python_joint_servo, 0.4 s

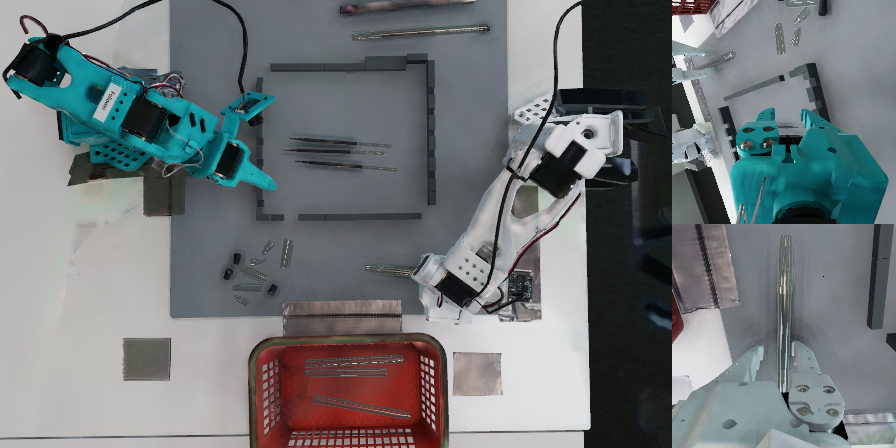R joints -54 7 22 59 -147, -161 -119 17, -4 2 -100, 100 -4 -4, 20. L joints 31 -89 82 56 7, -66 81 61, -27 -58 -77, 23 74 -63, 23. Camera -117 -19 865, 1 2 -100, 5 -100 -2
right.servo_j([-0.939, 0.119, 0.376, 1.032, -2.564])
right.gripper.move(0.020)
left.servo_j([0.544, -1.548, 1.438, 0.969, 0.120])
left.gripper.move(0.023)

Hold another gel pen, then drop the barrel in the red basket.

right.servo_j([-0.928, 0.093, 0.444, 1.015, -2.563])
right.gripper.move(0.000)
